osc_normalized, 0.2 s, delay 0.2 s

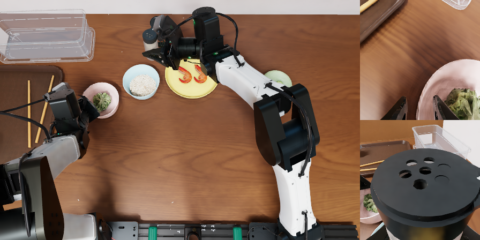R 495 127 171, 18 95 -26, 98 -19 -3, 37. L 371 342 53, 69 25 -68, 51 -83 22, 23. Camera 61 35 790, 34 0 -94, 1 -100 0

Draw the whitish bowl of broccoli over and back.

[0.000, 0.000, 0.000, 0.000, 0.000, 0.000, 1.00, -0.001, 0.001, 0.002, -0.009, -0.009, 0.000, 0.71]
